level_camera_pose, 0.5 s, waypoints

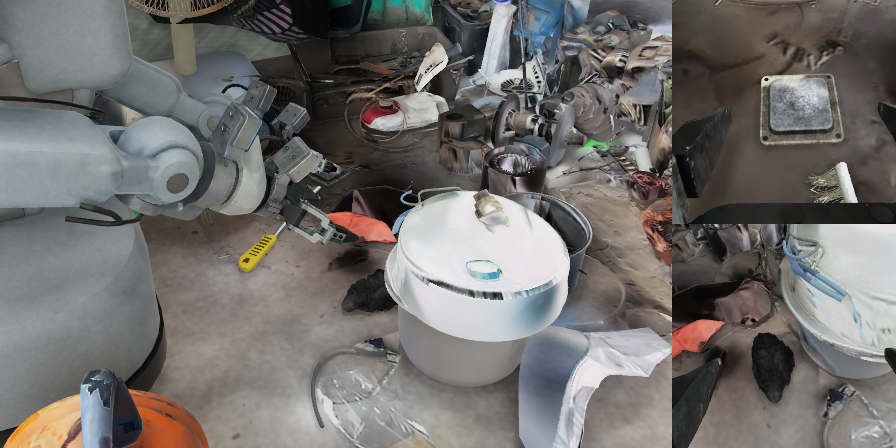R 4 680 911, 69 60 41, 51 1 -86, 101. L -33 860 1336, 55 61 57, 73 -1 -69, 91. Camera 904, 0 60 80, 100 0 0
R501670478569560541551501414101 L492715584555561557573499431091

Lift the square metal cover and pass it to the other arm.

L493716584555561557572500431090
